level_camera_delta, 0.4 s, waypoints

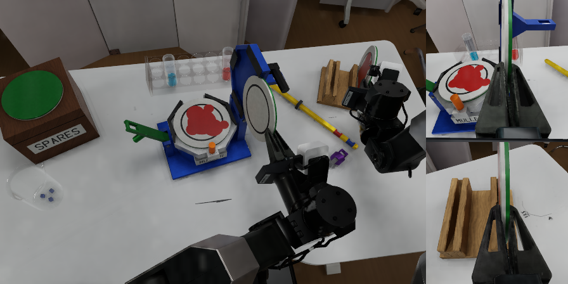R 368 619 468, 24 34 91, 97 0 -26, 6. L 109 521 276, -30 1 95, 94 17 30, 6. Camera 721, 0 89 45, 100 0 0

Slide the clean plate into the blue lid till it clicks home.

R500500500500500500494 L494500521500499500494
